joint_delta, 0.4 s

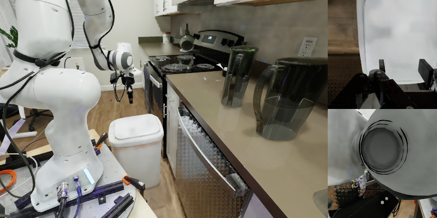R joints 44 18 -2 -131 0 150 67, 393 359 -94, 0 0 -100, 41 91 0, 55. Camera -15 -499 349, 55 69 -48, 78 -62 0

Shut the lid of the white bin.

R503491498494500495496499
